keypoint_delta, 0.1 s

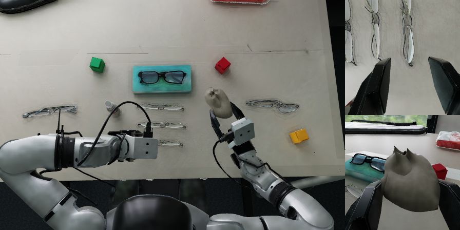R 139 747 155, -42 15 89, 90 1 43, 52. L -80 784 67, 35 92 15, -6 18 -98, 41. Camera 861, 1 98 18, 100 -1 0

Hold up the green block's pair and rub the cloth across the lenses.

R500500500514500507486500493 L500502500499499506499500497
